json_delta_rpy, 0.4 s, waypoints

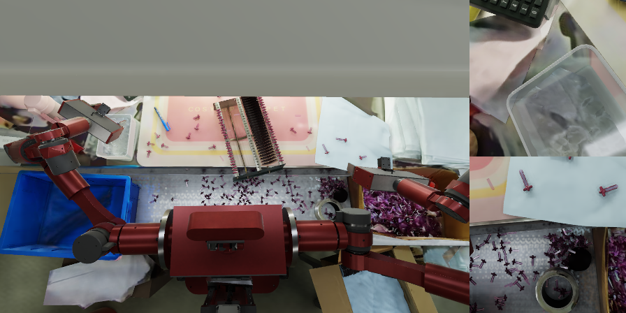R 230 -431 319, 49 5 -87, -9 -99 -10, 92. L 448 413 279, 58 -2 -81, -50 -80 -34, 92. Base. Camera 66 -19 1036, 28 0 -96, -2 -100 0

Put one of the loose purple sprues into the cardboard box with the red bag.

{"right": {"position": {"x": 117.4, "y": 67.5, "z": -49.8}, "rotation": {"roll": 1.2, "pitch": 23.2, "yaw": -11.8}}, "left": {"position": {"x": 0.0, "y": 0.1, "z": -0.2}}}
